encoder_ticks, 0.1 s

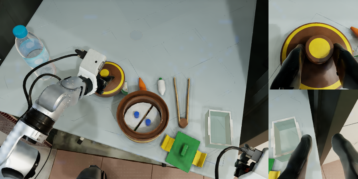R joints 38 -54 -24 -44 74 27 -39, 230 -300 109, 82 -32 -47, -36 -93 0, 25. L joints -46 28 -28 24 -44 47 -3, 426 95 62, 68 -33 -65, -44 -90 0, 36. Camera 88 -32 681, 43 5 -90, 11 -99 0
2484,1430,1773,1546,2893,2357,1606,25,1520,2363,1729,2317,1550,2579,2012,36

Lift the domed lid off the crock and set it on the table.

2484,1428,1774,1546,2894,2355,1606,26,1526,2353,1717,2346,1564,2549,2003,0
